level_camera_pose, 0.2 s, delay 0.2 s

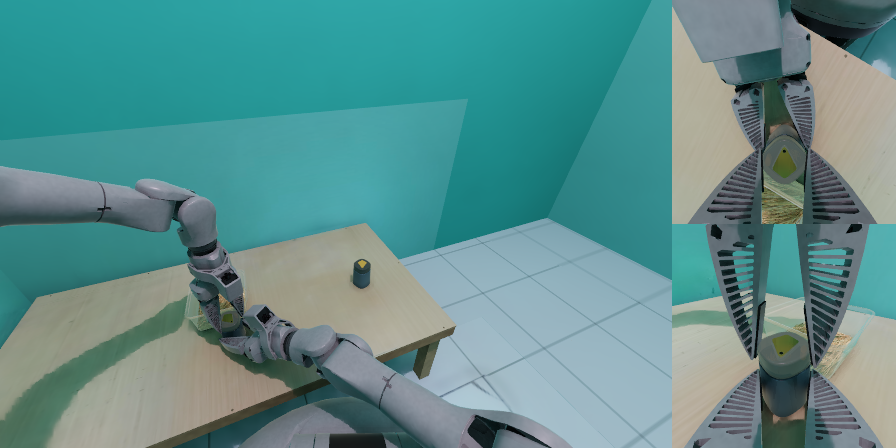R -291 652 467, -78 44 45, 49 0 87, 62. L -293 600 466, 0 100 0, -63 0 -77, 55. Base. Camera 685, -1 54 84, 100 1 0
R427663367422544545549500587062 L427650366500600500437500423055 B500500500

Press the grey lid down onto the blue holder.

R427663367422544545549500587084 L427650367500600500436500423067
